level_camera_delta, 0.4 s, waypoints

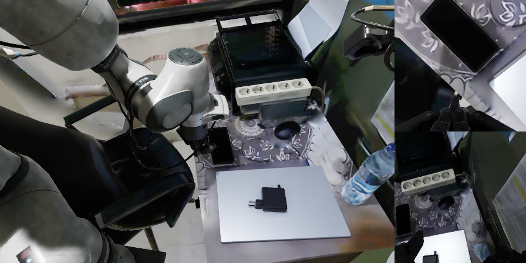R 306 305 406, 7 87 50, 98 2 -18, 89. L -59 624 464, -3 100 7, 76 7 -64, 0. Camera 712, -7 75 66, 100 9 0

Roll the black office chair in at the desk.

R500500500 L360534597508536500499
